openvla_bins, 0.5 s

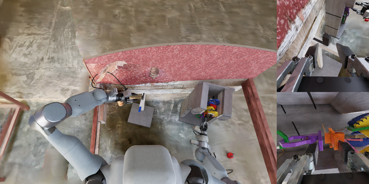R 528 189 1286, 24 -91 35, -1 -36 -93, 38. L -9 38 1164, 79 3 61, 27 88 -39, 38. Camera 1549, 0 -40 -91

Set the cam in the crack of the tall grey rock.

131 118 133 128 128 128 85 128 128 128 128 128 128 91
